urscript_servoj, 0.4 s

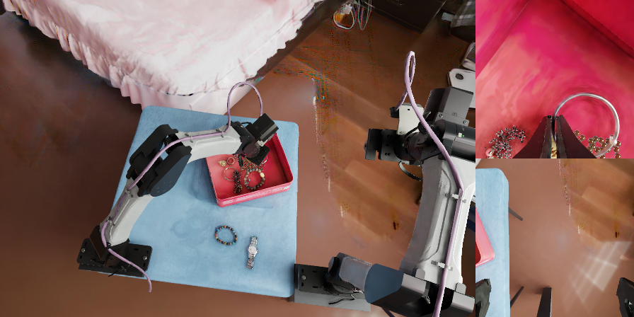R joints -14 74 90 -78 -5 -11, 278 -360 312, 47 -2 -88, -2 -100 1, 90. L joints -46 134 99 -32 -8 -15, 386 -56 26, 37 -18 -91, -49 -87 -3, 3. Camera -104 -30 908, 46 3 -89, 11 -99 2
servoj([-0.2364, 1.2998, 1.5731, -1.3588, -0.0931, -0.1935]) # right
rq_move(0) # right
servoj([-0.8036, 2.3306, 1.7233, -0.5616, -0.1457, -0.2570]) # left
rq_move(247) # left

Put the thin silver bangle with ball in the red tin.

servoj([-0.7901, 2.3690, 1.7523, -0.5339, -0.1167, -0.2354]) # left
rq_move(255) # left
